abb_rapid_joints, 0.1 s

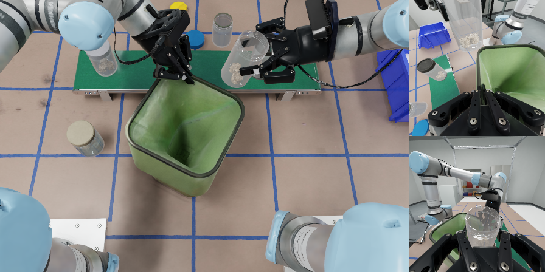R joints 73 -99 108 -45 -25 -147, 392 -102 392, -5 97 -25, 100 5 0, 65. L joints -100 -95 -98 -88 54 112, 417 6 275, -29 -54 -79, -88 47 0, 8. Camera 0 -5 926, 38 -3 -93, -2 -100 3
T_ROB_R: MoveAbsJ [72.8,-98.6,107.8,-44.7,-25.3,-147.4], vmax, fine, tool0;
T_ROB_R: g_MoveTo 64.7;
T_ROB_L: MoveAbsJ [-99.7,-95.1,-98.3,-88.5,53.7,111.6], vmax, fine, tool0;
T_ROB_L: g_MoveTo 8.0;

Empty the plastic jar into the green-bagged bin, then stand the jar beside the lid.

T_ROB_R: MoveAbsJ [71.8,-100.4,108.6,-42.2,-25.2,-148.9], vmax, fine, tool0;
T_ROB_R: g_MoveTo 24.8;
T_ROB_L: g_MoveTo 0.0;
